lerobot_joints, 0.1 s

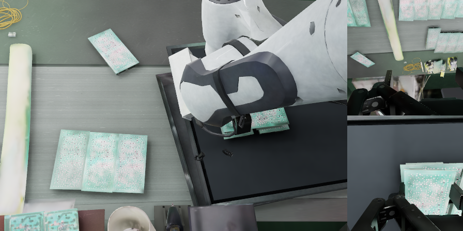R joints 44 13 -26 -132 -10 142 106, 499 -175 112, 4 -20 -98, 99 15 1, 63. L joints -1 -64 11 -160 8 126 2, 350 360 411, 50 0 -87, 1 100 1, 88. Camera -4 18 852, 56 -7 -82, -4 -100 6
{"right_j1.pos": 43.8, "right_j2.pos": 13.0, "right_j3.pos": -25.7, "right_j4.pos": -132.5, "right_j5.pos": -9.9, "right_j6.pos": 141.6, "right_j7.pos": 105.9, "right_grip.pos": 72, "left_j1.pos": -1.1, "left_j2.pos": -64.3, "left_j3.pos": 10.7, "left_j4.pos": -160.4, "left_j5.pos": 7.6, "left_j6.pos": 126.4, "left_j7.pos": 2.2, "left_grip.pos": 100}

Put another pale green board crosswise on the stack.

{"right_j1.pos": 44.1, "right_j2.pos": 9.7, "right_j3.pos": -25.7, "right_j4.pos": -130.9, "right_j5.pos": -11.2, "right_j6.pos": 137.0, "right_j7.pos": 103.5, "right_grip.pos": 72, "left_j1.pos": -1.1, "left_j2.pos": -64.3, "left_j3.pos": 10.7, "left_j4.pos": -160.4, "left_j5.pos": 7.6, "left_j6.pos": 126.4, "left_j7.pos": 2.2, "left_grip.pos": 100}
